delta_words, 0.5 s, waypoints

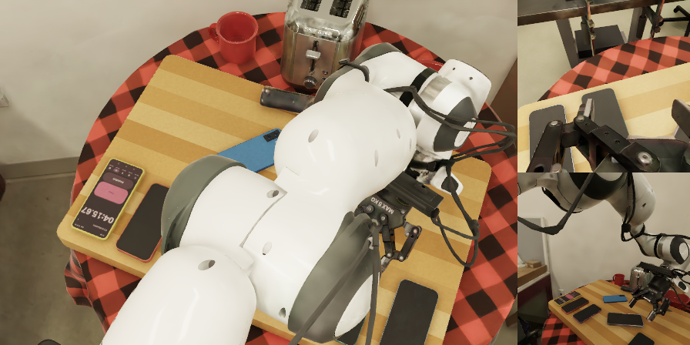R 146 971 379, -49 62 -61, -77 2 64, 88. Camera 1146, 0 88 48, 100 0 0

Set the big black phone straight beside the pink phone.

R left 54 down 71 away 87 tipaway 16 cw 32 tipright 22 open 1
